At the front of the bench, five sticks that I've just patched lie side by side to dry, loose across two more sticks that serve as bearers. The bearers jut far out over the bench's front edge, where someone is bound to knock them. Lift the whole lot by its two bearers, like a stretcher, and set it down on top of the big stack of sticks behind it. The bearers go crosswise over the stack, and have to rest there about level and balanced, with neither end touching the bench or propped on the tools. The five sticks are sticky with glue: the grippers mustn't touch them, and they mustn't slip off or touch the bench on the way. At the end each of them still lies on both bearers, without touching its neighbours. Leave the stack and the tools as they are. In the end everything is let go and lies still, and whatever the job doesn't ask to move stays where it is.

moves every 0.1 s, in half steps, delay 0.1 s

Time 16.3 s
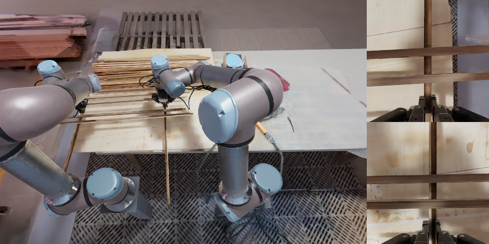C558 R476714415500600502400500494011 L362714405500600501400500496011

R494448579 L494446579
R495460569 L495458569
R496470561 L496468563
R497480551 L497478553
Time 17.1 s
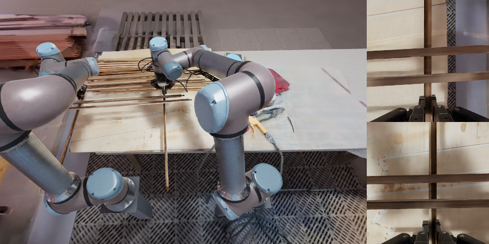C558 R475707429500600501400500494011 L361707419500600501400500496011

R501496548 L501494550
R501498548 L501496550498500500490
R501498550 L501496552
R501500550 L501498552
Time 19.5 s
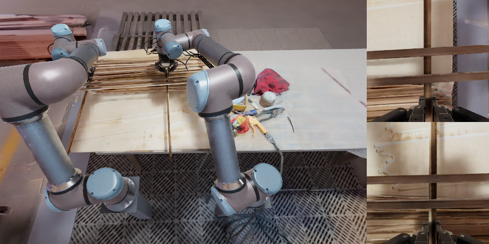C558 R478707463500600501400500494011 L363708453500600500400500496011

R512504541 L512500541
R514504543498498500490 L514500545
R514504545 L517502547
R515504547 L517502549
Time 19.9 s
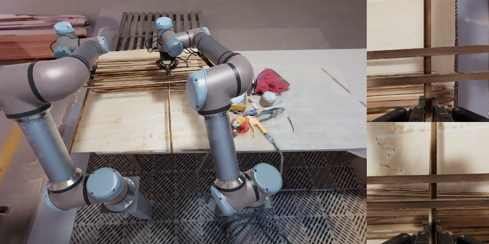C558 R479708467500600501400500493011 L365708457500600500400500496011

R515504547 L517502549
R515504549 L517502549
R514502539 L514500541
R514504539 L516500539
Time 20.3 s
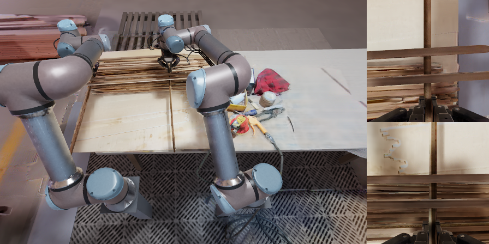C558 R481708473500600500400500493011 L366709462500600500400500496011

R516504539 L518502540
R518504540 L520502542
R520504542 L520502544
R520504544 L521504546
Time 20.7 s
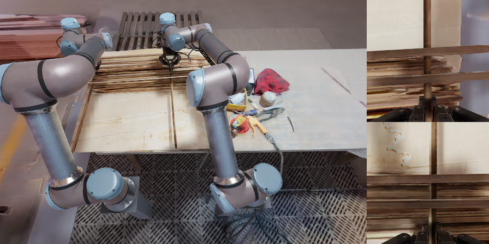C558 R483709478500600500400500493011 L368709468500600500400500496011

R521506546 L523504546
R521506546 L523504546500498500490
R518504538 L518502538
R520506536 L520502538
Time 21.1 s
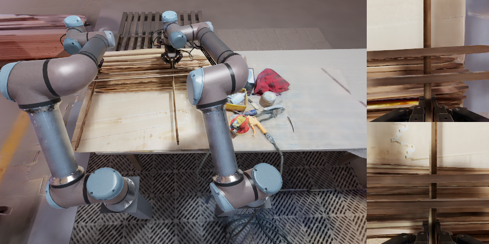C558 R485709483500600500400500493011 L370710472500600500400500496011

R519506534 L520504536
R520508536 L522504536
R519508534 L522506536
R519508534 L521506534
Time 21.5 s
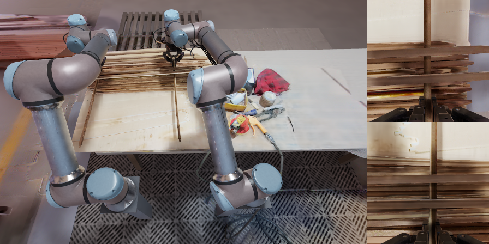C558 R487710488500600500400500493011 L373710477500600500400500495011

R519506530 L519504532
R517506528 L519504530
R517506526 L517504526
R512504521 L514502523
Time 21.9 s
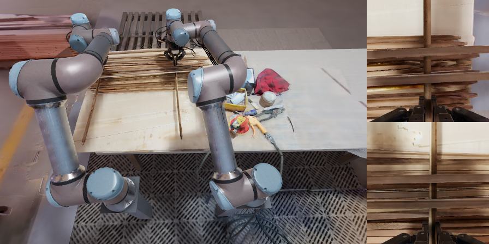C558 R489711491500600500400500493011 L374711480500600500400500495011

R512506519 L514504519
R510508515 L512504517
R509508513 L512506515
R509508513 L512506515
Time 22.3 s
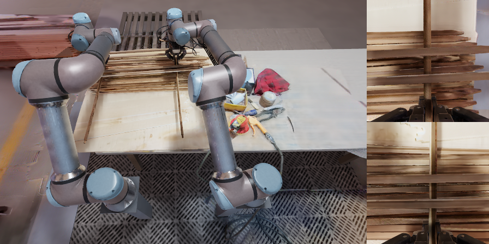C558 R490711493500600500400500493011 L376712482500600500400500495011

R509508511 L511506513
R509508511 L509506513
R507508509 L509506511
R507508509 L509504511
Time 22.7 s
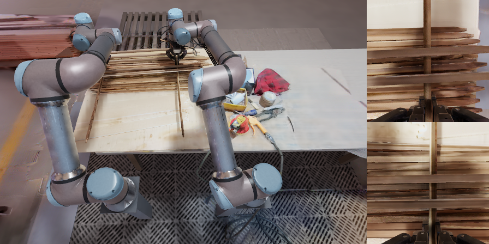C558 R491712494500600500400500493011 L377713484500600500400500495011

R507506509 L509504509
R507506507 L507504509
R507506507 L507502509
R505504508 L507502509
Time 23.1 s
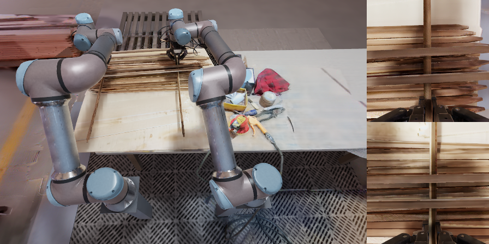C558 R492713495500600500400500493011 L377714484500600500400500495011

R505504508 L507502509
R505504508 L507502507
R505504508 L507502507
R505506506 L507502507
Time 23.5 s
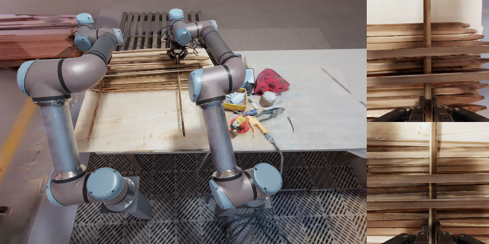C558 R492714496500600500400500493011 L378714485500600500400500495011

R507506505 L507502507
R507506505 L507502507
R505504506 L507502507
R505502506 L507502507
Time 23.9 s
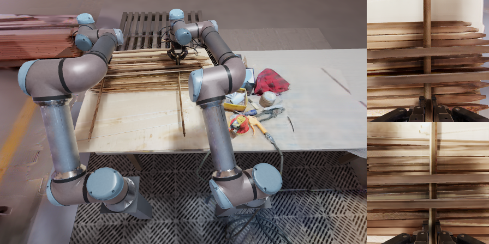C558 R493714497500600500400500493011 L378715486500600500400500495011

R503502506 L505500506
R502500504 L504500504
L504498504
L504498504
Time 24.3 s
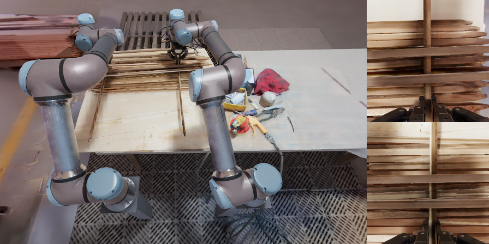C558 R493715497500600500400500493011 L378715486500600500400500495011

L502498504
hold
hold
hold
hold
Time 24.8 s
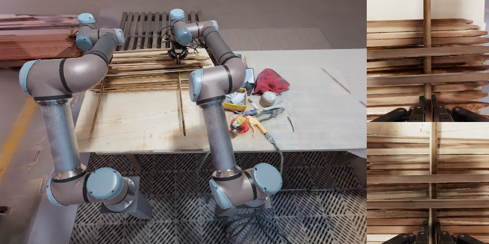C558 R493715497500600500400500493011 L379715487500600500400500495011

hold
R500502500 L500502498
R500504500 L500504498
R500506500 L500506498
R500508500 L500508498
R500508500 L500508498
R500508500 L500508498
R500510500 L500510498
R500510500 L500510498
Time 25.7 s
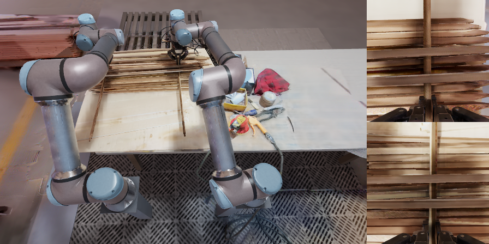C558 R493715497500600500400500493011 L379716487500600500400500495011

R500510498 L500510498
R500508498 L500508498
R500508498 L500508500
R500508500 L500508500
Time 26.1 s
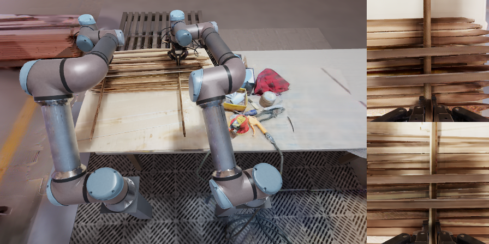C558 R493716497500600500400500493011 L379716487500600500400500495011

R500500500 L500500500
hold
L500498498
L500496498
hold
R500500500500500500526 L500496498500500500526
R500500500500500500526 L500496500500500500526
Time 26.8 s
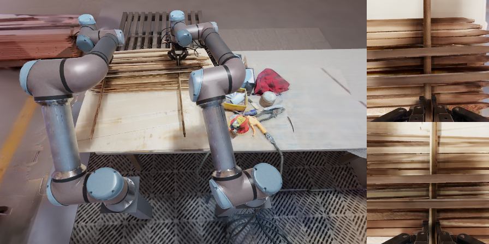C558 R493716497500600500400500493011 L379716487500600500400500495011

R500500500500500500526 L500496500500500500526
R500500500500500500526 L500498500500500500526
R500500500500500500522 L500496500502500500516
R500500500500500500507
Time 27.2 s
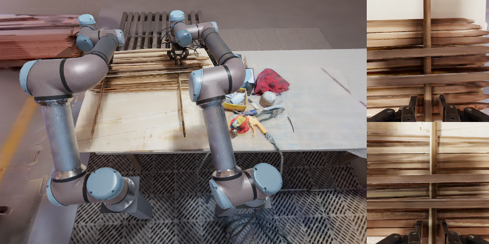C558 R493716497500600500400500493033 L379716487500600499400500495036

hold
hold
hold
hold
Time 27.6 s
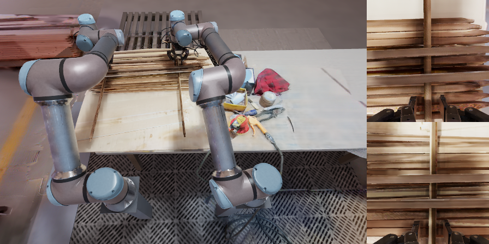C558 R493716497500600500400500493037 L379716487500600500400500495037

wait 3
R500494500 L500496500
R500488500 L500490500
R500472500 L500474500
R500458500 L498456502
R500432498510500501520 L500430500508500501520
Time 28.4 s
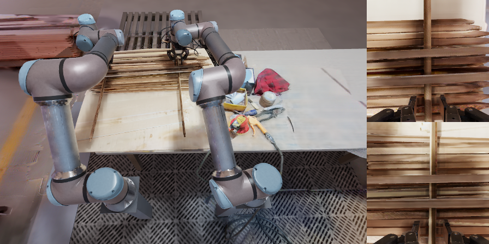C558 R493715497500600500400500493037 L379715486500600500400500495037

R500408496518500502520 L500408498518500502520
R501378490534500503540 L499380492532500503540
R500358484545500504540 L500360484544500502540
R500340476553500503540 L500344478553500503536
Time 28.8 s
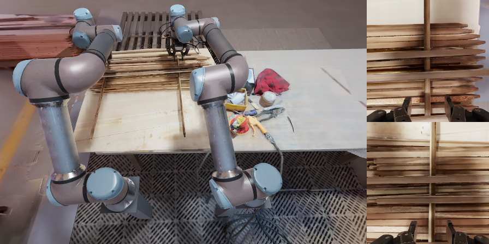C558 R493706497500600507400500493051 L379705486499600507400500495055

R501330470557500504530 L501332472557500502530
R501338468557500504521 L501340468557500502516
R503348466555500505510 L501350468555500503510
R501374470545500504505 L501376470544500502500
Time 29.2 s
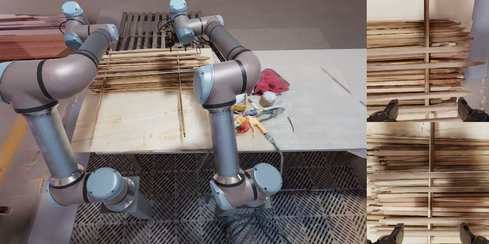C558 R493686494498596529400500493084 L379686483498596529400500495087

R501396474536500502500 L499400474534500503500
R500430482524500502500 L500432482522500502500
R501456488514500501500 L499458488514500501500
R499474492508500501500 L499478494508500499500
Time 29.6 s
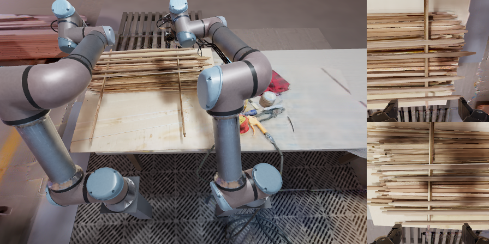C558 R494674491497590544400500493087 L379673480498590544400500495087

R500486496 L500488496
R500492496 L500494498
R500494498
R500496498
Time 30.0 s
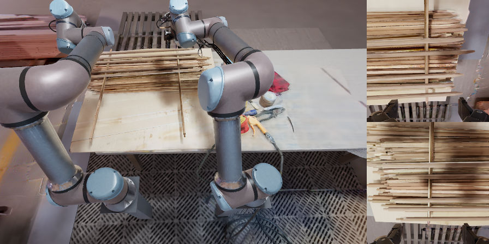C558 R494672491497589546400500493087 L379671480498589546400500495087

hold
hold
hold
hold
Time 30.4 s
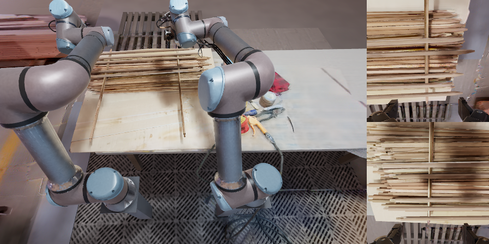C558 R494671490496589546400500493087 L379670480498589546400500495087

hold
hold
hold
hold
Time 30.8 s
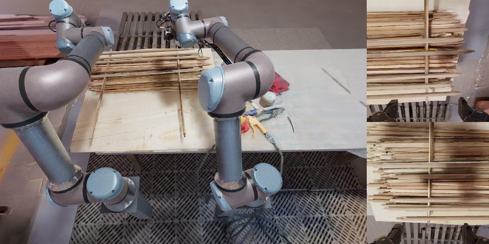C558 R494671490496589546400500493087 L379670480498589546400500495087

hold
hold
hold
hold
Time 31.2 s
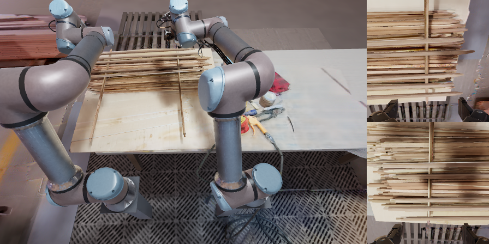C558 R494671490496589546400500493087 L379670480498589546400500495087

hold
hold
hold
hold
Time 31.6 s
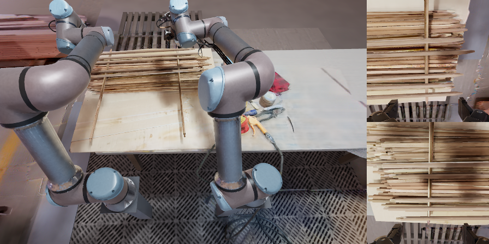C558 R494671490496589546400500493087 L379671480498589546400500495087

done
